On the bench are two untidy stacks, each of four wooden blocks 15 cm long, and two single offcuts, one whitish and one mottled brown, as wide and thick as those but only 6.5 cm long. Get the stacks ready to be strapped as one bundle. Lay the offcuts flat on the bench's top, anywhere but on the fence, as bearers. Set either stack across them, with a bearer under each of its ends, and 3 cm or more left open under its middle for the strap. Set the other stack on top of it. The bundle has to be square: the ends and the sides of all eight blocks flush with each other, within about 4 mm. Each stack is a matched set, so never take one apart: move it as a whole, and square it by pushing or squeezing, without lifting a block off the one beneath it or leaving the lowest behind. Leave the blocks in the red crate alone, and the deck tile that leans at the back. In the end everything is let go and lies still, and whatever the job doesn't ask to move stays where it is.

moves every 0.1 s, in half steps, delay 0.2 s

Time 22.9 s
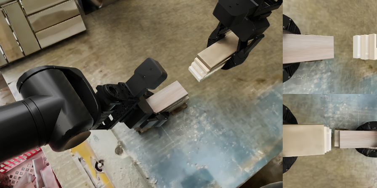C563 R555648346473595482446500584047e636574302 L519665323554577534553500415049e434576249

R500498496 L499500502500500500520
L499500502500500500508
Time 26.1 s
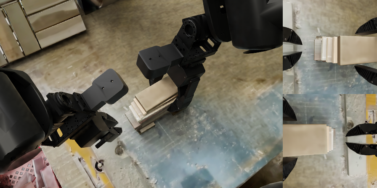C563 R522654325472595483447500585070e614564315 L491660306533591523554502416013e426563235

R597506562505502491500 L508512507496498539500
R600528565510502480500 L505514508494496545500
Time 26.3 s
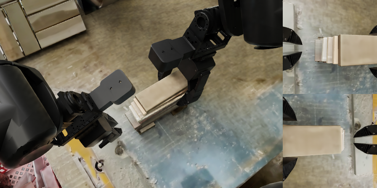C563 R532653331474595484447500585070e621566312 L491661306521595522554508416013e432560241

R562548534501498462460 L507512509495498541500
R525560507492496446460 L504510508498498535500e573508557
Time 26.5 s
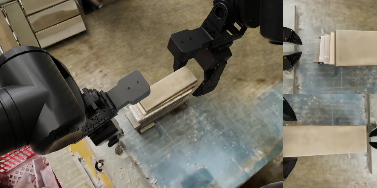C563 R541657336483598487448503585066e621565312 L492663306506598520554514417013e441557248

R504546495491494456460 L502506505497498525500e544520538
R499528497493498472470 L510506502498500512500
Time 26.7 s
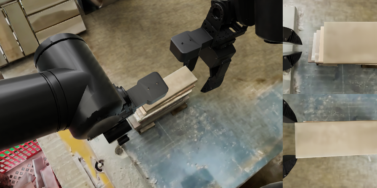C563 R543663336502599483447515584037e610563316 L491664307493598520552520417013e448558254

R489514494497500486482 L514506507
R477506487500500496491 L520506510
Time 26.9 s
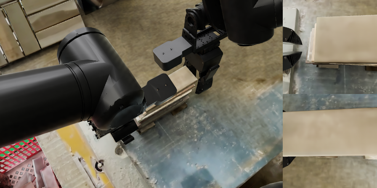C563 R543665336509598481448521583022e604562318 L492664307490598519552522417013e450559255

R475502486 L523504513e511530517
R473500486 L523502513e508532518
